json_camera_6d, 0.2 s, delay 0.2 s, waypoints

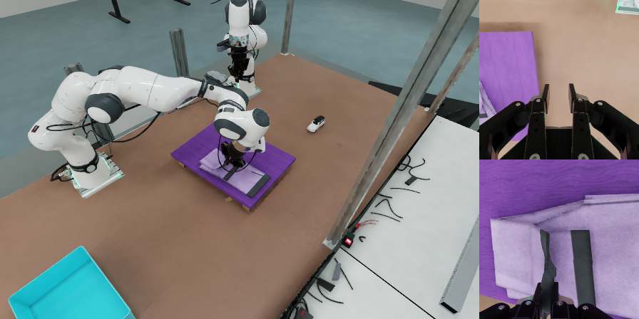R -52 10 1169, -34 41 85, 67 74 -8, 12. L -3 -405 1344, 0 68 73, 64 -56 53, 30. Camera 1018, 0 -68 -73
{"right": {"position": [-0.052, 0.010, 1.169], "rotation": [0.662, -0.538, 0.523, 0.668, 0.740, -0.085], "gripper": 0.012}, "left": {"position": [-0.003, -0.405, 1.344], "rotation": [-0.769, -0.464, 0.439, 0.639, -0.562, 0.525], "gripper": 0.030}}

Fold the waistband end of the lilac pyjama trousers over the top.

{"right": {"position": [-0.047, 0.011, 1.164], "rotation": [0.639, -0.563, 0.524, 0.686, 0.725, -0.057], "gripper": 0.000}, "left": {"position": [-0.003, -0.405, 1.344], "rotation": [-0.765, -0.467, 0.443, 0.644, -0.559, 0.522], "gripper": 0.030}}
